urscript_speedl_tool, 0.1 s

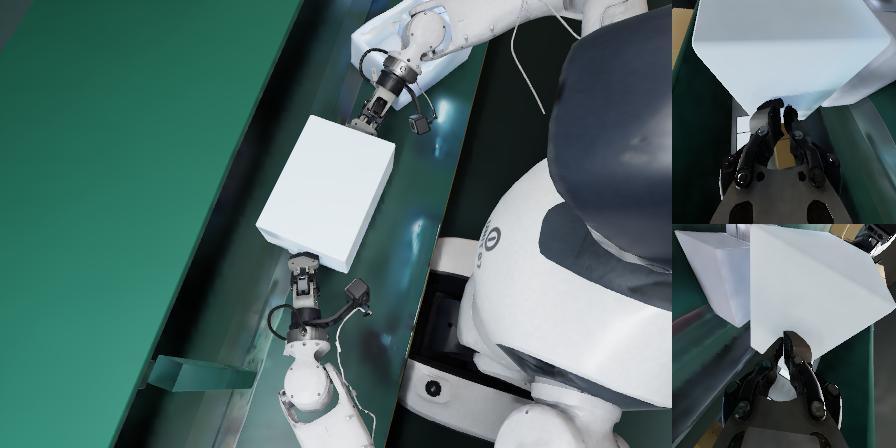R 48 896 448, -52 44 -74, 3 -85 -53, 0. L -62 893 185, -5 23 97, 10 97 -22, 0. Camera 1091, 0 96 27, 100 0 0

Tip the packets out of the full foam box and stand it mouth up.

speedl(in_tool([0.018, 0.062, 0.023, 0.01, 0.04, 0.75]), a=5) # right
rq_move(255) # right
speedl(in_tool([-0.004, -0.024, -0.072, -0.08, -0.05, -0.72]), a=5) # left
rq_move(254) # left
